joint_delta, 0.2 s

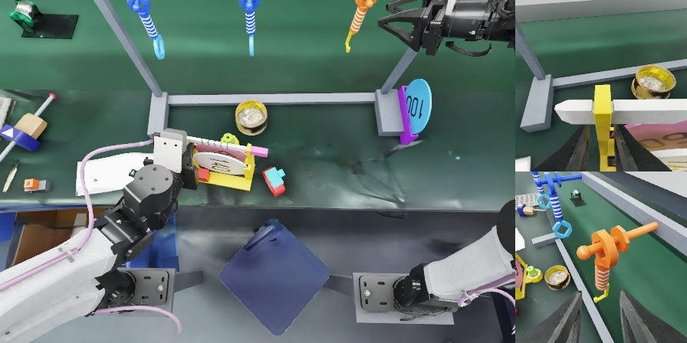R joints -6 106 102 -42 -58 -44, 467 -211 312, 44 81 -39, 88 -47 3, 31. L joints -38 67 16 25 -26 -11, 296 173 128, 91 -15 -39, -17 -99 -1, 20. Camera 55 3 715, 30 2 -95, 2 -100 -2

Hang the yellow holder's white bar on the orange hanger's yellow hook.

R500500500500500500501 L501501507502504501500
